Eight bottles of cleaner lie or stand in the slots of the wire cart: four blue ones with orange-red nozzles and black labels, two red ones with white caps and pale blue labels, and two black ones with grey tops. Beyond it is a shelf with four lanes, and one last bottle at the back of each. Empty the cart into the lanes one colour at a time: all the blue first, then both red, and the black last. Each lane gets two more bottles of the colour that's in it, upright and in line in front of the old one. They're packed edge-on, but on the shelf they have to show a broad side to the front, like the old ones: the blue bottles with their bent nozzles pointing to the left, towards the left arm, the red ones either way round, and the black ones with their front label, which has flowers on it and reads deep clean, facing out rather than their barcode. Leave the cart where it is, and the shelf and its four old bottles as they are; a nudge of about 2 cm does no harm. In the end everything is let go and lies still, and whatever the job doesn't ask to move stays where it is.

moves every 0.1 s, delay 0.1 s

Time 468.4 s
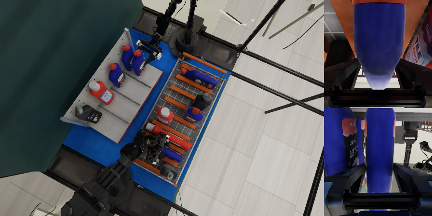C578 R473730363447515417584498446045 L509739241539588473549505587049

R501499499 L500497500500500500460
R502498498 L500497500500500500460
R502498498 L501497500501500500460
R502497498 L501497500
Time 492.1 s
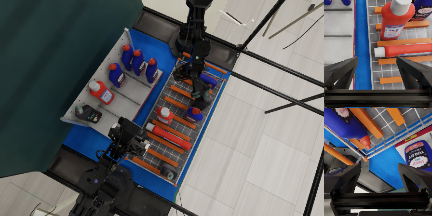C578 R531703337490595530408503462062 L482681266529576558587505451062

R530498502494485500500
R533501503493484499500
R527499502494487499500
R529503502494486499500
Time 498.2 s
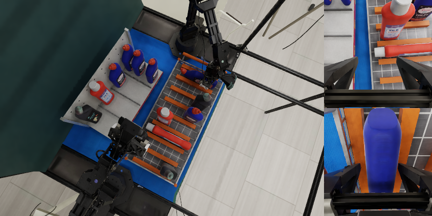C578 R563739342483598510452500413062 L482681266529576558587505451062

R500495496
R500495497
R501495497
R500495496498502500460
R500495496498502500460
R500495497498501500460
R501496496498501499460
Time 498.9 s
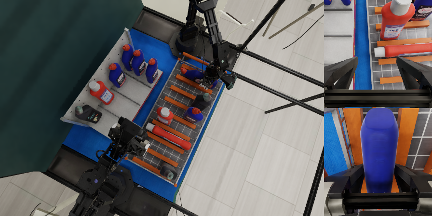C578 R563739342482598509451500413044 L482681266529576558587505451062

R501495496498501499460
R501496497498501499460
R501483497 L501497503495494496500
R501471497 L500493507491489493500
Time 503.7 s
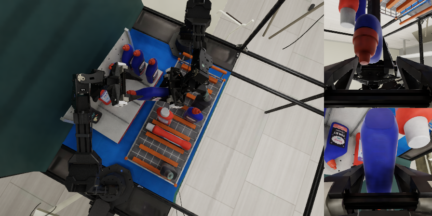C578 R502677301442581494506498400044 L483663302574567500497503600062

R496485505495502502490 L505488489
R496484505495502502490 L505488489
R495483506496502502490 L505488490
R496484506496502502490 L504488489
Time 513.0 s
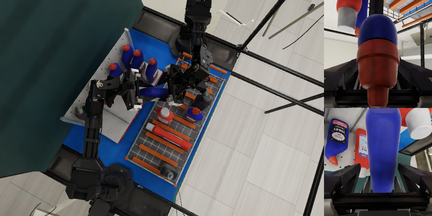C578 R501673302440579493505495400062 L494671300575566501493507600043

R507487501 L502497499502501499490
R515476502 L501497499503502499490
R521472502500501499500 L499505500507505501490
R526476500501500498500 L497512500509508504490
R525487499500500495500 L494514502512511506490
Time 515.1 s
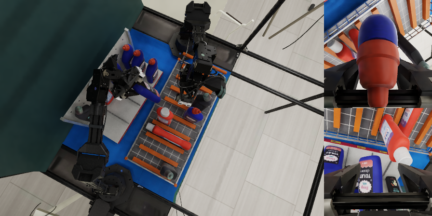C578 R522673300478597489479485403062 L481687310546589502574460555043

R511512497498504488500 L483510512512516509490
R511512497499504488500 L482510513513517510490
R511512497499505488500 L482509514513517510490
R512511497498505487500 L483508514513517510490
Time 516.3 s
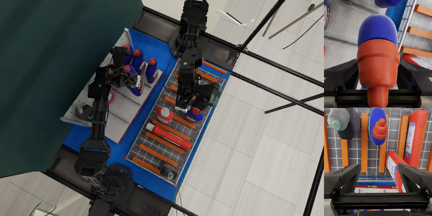C578 R532685295514598483456491410062 L468697322521596519596483480043

R513513495499506487500 L482515516510517511490
R513517495499505488500 L483519515509515510490
R512518495499504490500 L483520514507511508490
R510517496499503492500 L484518512506508506490
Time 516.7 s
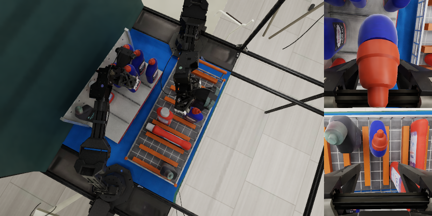C578 R535690293525595480450495413062 L464702326515595526590497458043

R508512498500502494500 L486513509504505505490
R507510499500501495500 L488511506503503503490
R506509499500501496500 L490510505
R505509500500501497500 L490509504
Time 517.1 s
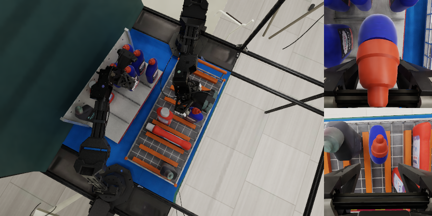C578 R537695292530593479448497415062 L461708329513595529587504450043

R506509500 L490508504
R506508500 L491508504
R506508500 L491509503
R506507500 L492507503
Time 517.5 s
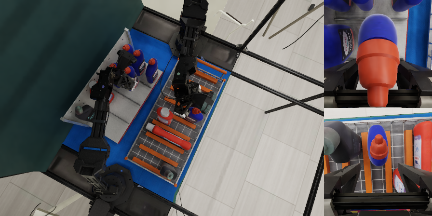C578 R537698291530593479446498416062 L460711329513595530586504450043

R506504501 L492505503
R506501501 L493502503
R506500501 L493501502
R506500501 L493501502
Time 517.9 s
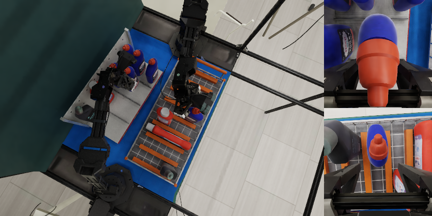C578 R537700291530593478446498416062 L460712330513595530586504450043

R507500501500499497500 L494500502
R507499501499499497500 L493500502
R506500501 L494500502
R506500501 L494500502
R505500502 L494500502
R505499502 L494500502
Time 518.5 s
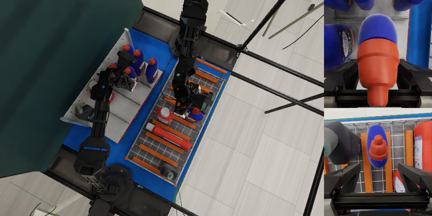C578 R538700291531593478446498416062 L460712330513595530586504450043

R504500501 L494500502
R504499501 L494500502
R504499501 L494500502
R504499500 L493500502
R504499501 L494500502
R504499501 L494500502
R504499501 L494500502
R504500501 L494500502
R504499500 L495500501
R503500500 L494500502
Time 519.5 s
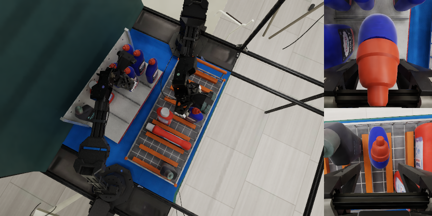C578 R538700291532592478446498416062 L460713330513595530586504450043

R503500500 L495500501
R502500500 L495500501
R503500500 L495500501
R502500501 L495500501
L495499502
L496500501
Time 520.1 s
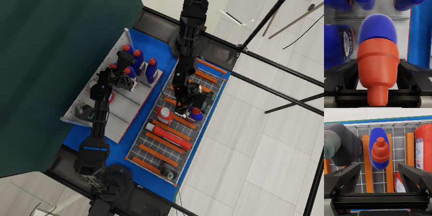C578 R538700291532592478447498416062 L459713330513595530586504450043

L497499501
hold
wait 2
R501507498502498500500 L496506501500499501490
R501514495503496499500 L493513502499498502490
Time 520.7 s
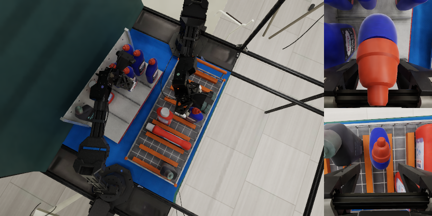C578 R539700291533592478447499415062 L459713330512595530586505450043

R502522494503496499500 L493521500498498502490
R503523493 L493524499
R503522494 L495523499
R504520496 L496517500
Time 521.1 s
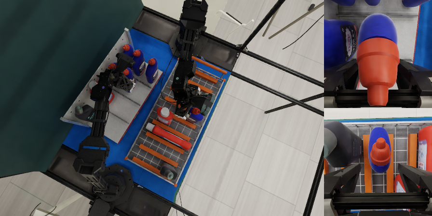C578 R539704290534592480450500413062 L457718330510595529587506451043

R504518497 L498509499
R504518497 L499504499
R503518498 L500502499
R503517498
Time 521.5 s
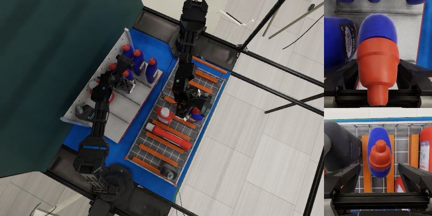C578 R540708290534592480450500413062 L456722330510595529587506452043

R503516498
R503516498
R504515497
R503512498
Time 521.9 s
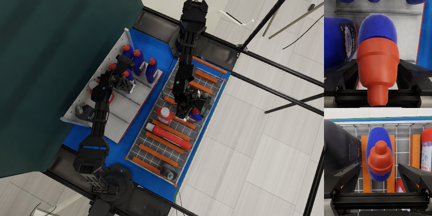C578 R540711289534592480450500413062 L456722330510595529587506452043

R502509498
R502509499
R501508499
R502508499
R502507499
R502508499
R501507499
R501507499
R502507499
R502507499
R501507499
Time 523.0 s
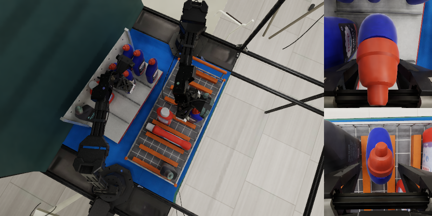C578 R540712289534592481450500413062 L456722330510595529587506452043

R502506499
R501504499
hold
hold
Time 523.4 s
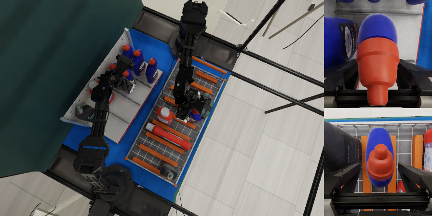C578 R541714289534592482450501413062 L456722330510595529587506452043

hold
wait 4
R500500500500500500460 L501500500500500500514
R500500500500500500460 L501500500500500500511
R500500500500500500460 L501500500500500500508
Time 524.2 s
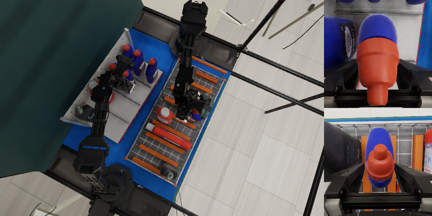C578 R541714289534592482450501413046 L456722330510595529587506452048

R500500500501500500460
R500500500501500500460
R500500500500500500460
R500486500 L498488496
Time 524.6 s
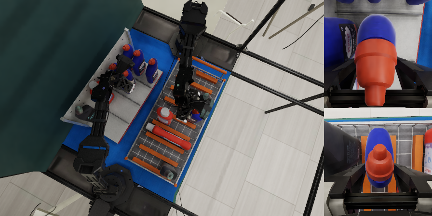C578 R541714289534592482450501413043 L456722330510595529587506452052

R501472499 L496475493
R495453500497503501490 L496455492501500501500
R491438500494507502490 L496440493503500502500
R481439506493514503490 L497440489505500502500
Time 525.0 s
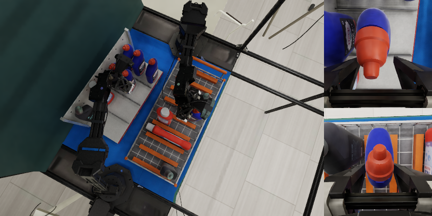C578 R541710290534593485450504413043 L455717328510596527587505451052

R474440511492519504490 L499447485506500502500
R466451517492523504490 L503459481506499501500
R462460519492524504490 L508468479505499500500
R463471523494524503490 L513480476504500499500
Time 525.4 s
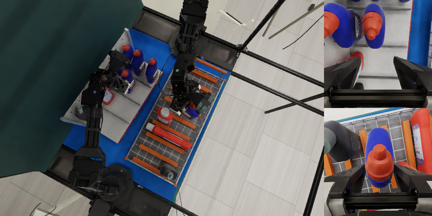C578 R534697293527593477435500424043 L454699323508594533587510452052

R463477525495524502490 L516486475503501498500
R467483528496524501490 L517490474503500498500
R468483529495525501490 L517492473503500498500
R471486528495525501490 L517493472504500497500
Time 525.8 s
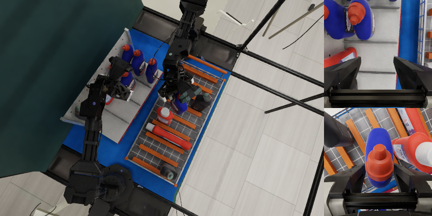C578 R522693301517593469416497446043 L458692314509592537587510452052

R471488527496524501490 L517495472503500498500
R470490524496524501490 L517496473503500497500
R469492521496524501490 L517497473503501497500
R467494517496525501490 L517497473503501497500
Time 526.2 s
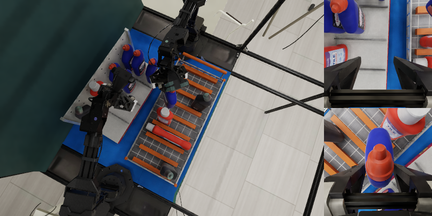C578 R511692311506593464403497476043 L464688303513590543588510453052

R466494515496525501490 L517499473503501497500
R465496514496524501490 L517500473503501497500
R465497514496524501490 L517501473503501498500
R463499516497524501490 L516501473503500497500
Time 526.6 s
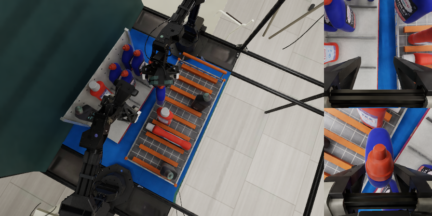C578 R501694316497593463400498504043 L470685292517586548588509453052

R463499516497524501490 L516502473503501497500
R462500517497524501490 L516502471502501497500
R462502517496524502490 L516502471503501497500
R474499511497516502490 L511505482
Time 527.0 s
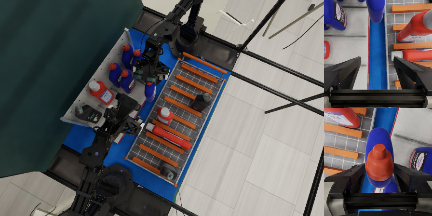C578 R490698321488593465405500532043 L475683281521583552588507453052

R478502509497513503490 L510506484501501499500
R481505508497511502490 L510507484500501499500
R480507507497511502490 L511506483501502499500
R479504508498510502490 L510506486501501499500
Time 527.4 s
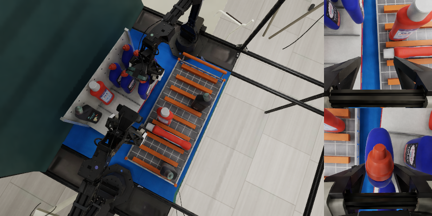C578 R484701324484593466411500545043 L477682275524580555588506453052

R485502505498507502490 L507507493
R489503503499504502490 L506508495499501500500
R491504501499503502490 L505508497
R492505501498502502490 L505508497
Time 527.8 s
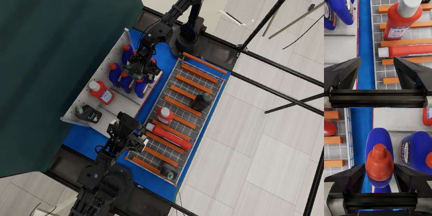C578 R480705326481592467414501551043 L480681269527577557587505451052

R492504501498502502490 L505508497499500500500
R491503501498502502490 L505508497
R491503500499502502490 L505508498
R492502500 L505508499
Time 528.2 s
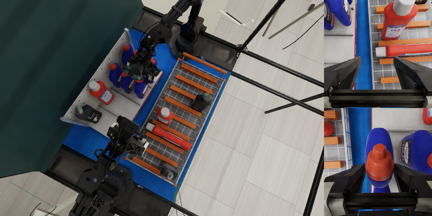C578 R479708326480592467415501552043 L480681267529576558587504451052

R494499500 L504510501
R493497500498501502490 L504509503
R493495501498501503490 L503510503
R493495500499501502490 L503509504
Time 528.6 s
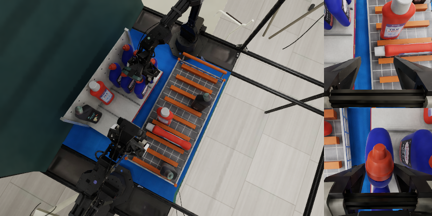C578 R479709326481592467415501553043 L481681266529576558587504451052

R494494500499501502490 L503510504
R494494499 L503509504
R494493500498501503490 L503509504
R494493500498501503490 L503509504
R494494500499501502490 L503509504
R494494500 L503509504
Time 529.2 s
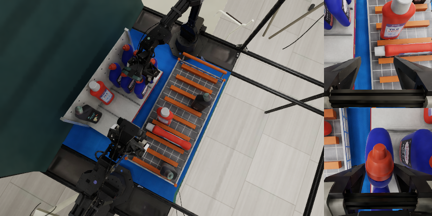C578 R479710326481593467415501553043 L481681266529576558587504451052

R494493500498501502490 L503509504
R493493499498501503490 L503509504
R493494499498502503490 L503509504
R494493499498501503490 L504509505
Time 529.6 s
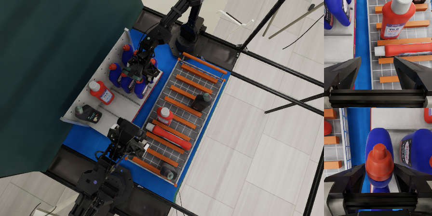C578 R479710326481593467415501553043 L481681266529576558587504451052

R494493500499501502490 L504508504
R494493500 L502505503
R494493500 L502504502
R494493499498501502490 L501504503
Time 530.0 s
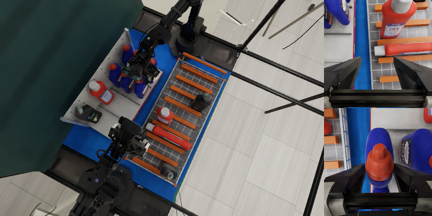C578 R479710327481593468415501553043 L481682266528577557587505451052

R494493499498501503490 L501503502
R494493499498501503490 L501504503
R494493499498501503490 L501504503
R494493500498502502490 L501504502
R494493500 L501504503
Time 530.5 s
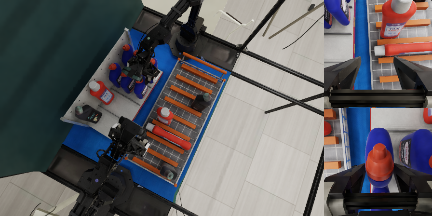C578 R479710326481592467415501553043 L481682266528577557587505451052

R494493499498501502490 L501504503
R494493500499501502490 L502504502
R494493500499501502490 L502504502
R494493499498501503490 L501504503
R494493499498501503490 L501504503
R494493499498501503490 L501504502
R494493500499502502490 L501504503
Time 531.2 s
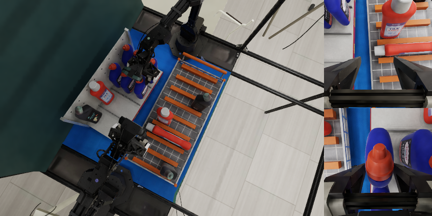C578 R479710326481592467415501553043 L481682266528577557587505451052

R494493500499501502490 L501504503
R494493500498501502490 L501504503
R494493499498501503490 L501504502
R494492499498501503490 L501503503
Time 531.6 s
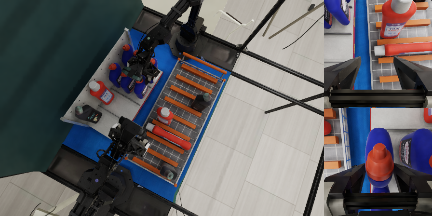C578 R479710327481593467415501553043 L481682266528577557587505451052

R494493499498501503490 L501504502
R494493500498501502490 L501503502
R494493500498501502490 L501504502
R492499501498502502490 L501504503
R490506502498503501490 L501503502
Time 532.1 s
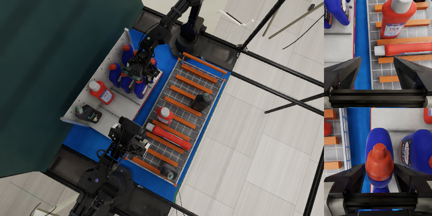C578 R479710326481592467415501553043 L481682266528577557587505451052

R489510502499503502490 L501503502
R490510502 L501502502
R492508501 L501503502
R493506501 L501502502
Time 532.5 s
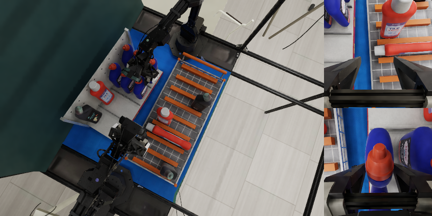C578 R478714327480592467416501554043 L481682266528577557587505451052

R492505500 L501502502
R492504500 L501502502
R493504501 L501502502
R497503501 L501502502
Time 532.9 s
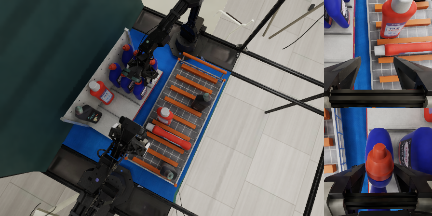C578 R477716327480592467416501554043 L481682266528577557587505451052

R500502502 L501502502
R499502502
R498503503
R498502502
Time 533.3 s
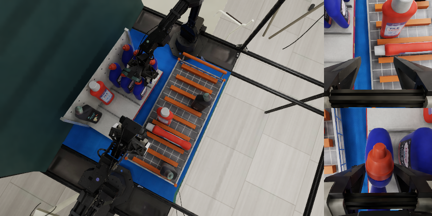C578 R477716327479592466416501554043 L482683266528578557587505451052

R499502502
R498502502
R498502502
R498502502
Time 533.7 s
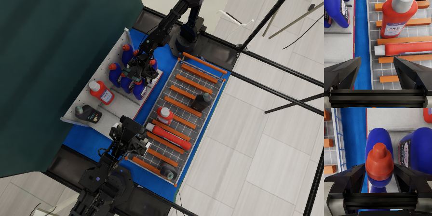C578 R477716327479591466416501554043 L482683267527578557587505451052

R498502502
R499502502
R499502502
R499503502
R498502502
R499502502
R499502502500500500521 L500499500501501499511
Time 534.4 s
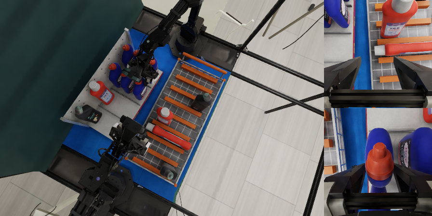C578 R477716327478591466416501555043 L482683267527578557587505451052

R499502502500500500521 L499499500500501499511
R498502502501500500518 L499500500500500500506
R498499500
R498499500 L498499500
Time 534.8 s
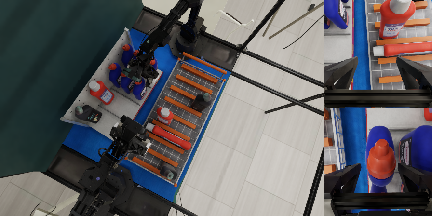C578 R477717327479592466416501555062 L482683267528577556587504450062

R498499500 L498500499
R497499500
R501487506 L503498504500506501500
R504475511 L506497508499513502500
